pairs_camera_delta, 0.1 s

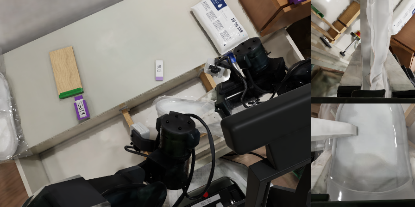R 103 22 609, -80 42 43, 21 -47 86, 92. L 64 38 591, 22 -48 85, 5 -87 -50, 22. Camera 762, 0 -19 -98

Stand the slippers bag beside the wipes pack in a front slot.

R: position x=+0 y=+0 z=+0 rotation rx=+0.0 ry=-0.1 rz=+0.0 grip=+7 | L: position x=+0 y=+0 z=+0 rotation rx=+0.1 ry=+0.3 rz=+0.0 grip=-22
